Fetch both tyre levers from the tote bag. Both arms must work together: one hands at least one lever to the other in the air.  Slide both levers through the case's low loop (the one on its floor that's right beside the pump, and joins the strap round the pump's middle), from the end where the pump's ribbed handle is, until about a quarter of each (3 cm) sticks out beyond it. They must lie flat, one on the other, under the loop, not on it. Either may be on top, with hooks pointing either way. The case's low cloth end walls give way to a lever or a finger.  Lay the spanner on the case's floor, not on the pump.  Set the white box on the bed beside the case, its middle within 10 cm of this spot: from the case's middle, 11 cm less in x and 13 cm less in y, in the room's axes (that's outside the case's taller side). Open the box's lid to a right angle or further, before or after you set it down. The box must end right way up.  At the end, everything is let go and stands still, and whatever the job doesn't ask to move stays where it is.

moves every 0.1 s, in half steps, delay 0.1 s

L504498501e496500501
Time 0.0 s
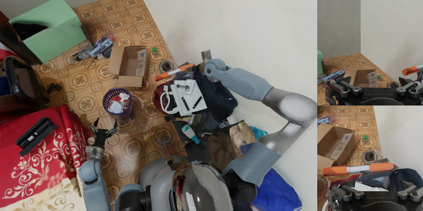C570 R555730403485582555596498529104e623636297 L427732321510527596599499490104e439740167

L518488510503506497500e486496506
L538476518506514494500e469492511
L553466525509520492500e455486517
L568458530509524490500e442480524
L581450530511528487500e432472529
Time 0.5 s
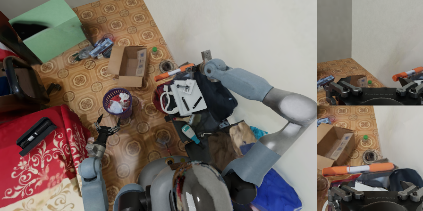C570 R555730403485582555596498529104e623636297 L438725326524520595597493477104e431737170

L588444528511530485500e424464535
L591446524507530483500e418456541
L594446521506532481500e414446548
L591446516503532478500e412436554
L582452513498530479500e415426557
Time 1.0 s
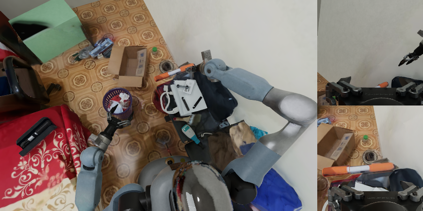C570 R555730403485582555596498529104e623636297 L462710331552506585584479450104e411725180

L573456515495526477500e420416561
L564462516490522478500e425406565
L550472520486518479500e433398565
L536478524483512480500e444390564
L520488531481506481500e456386561
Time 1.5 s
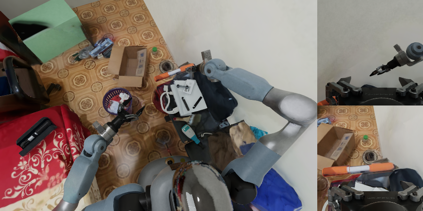C570 R555730403485582555596498529104e623636297 L477699335567500574567457439104e394701195

L507496538480500485500e467384559
L490504545478494489500e478382556
L479508548478488491500e488382551
L470518549477484493500e499388550
L453516550480480496500e508390540
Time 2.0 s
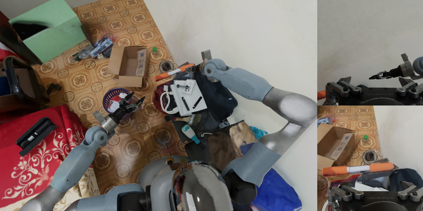C570 R555730403485582555596498529104e623636297 L475699346563506578563438453104e389673209

L447512548484480499500e514400536
L444514543485480502500e518412531
L442510538487478502500e521422526
L446506533491480501500e521432521
L454504525493484502500e518448516
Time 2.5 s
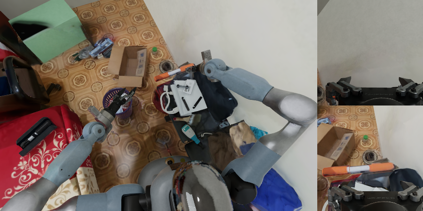C570 R555730403485582555596498529104e623636297 L462701357548515587569432474104e392652216

L465504518495488503500e515462511
L477500512497492503500e509478505
L488500505e504490501
L496498501
hold
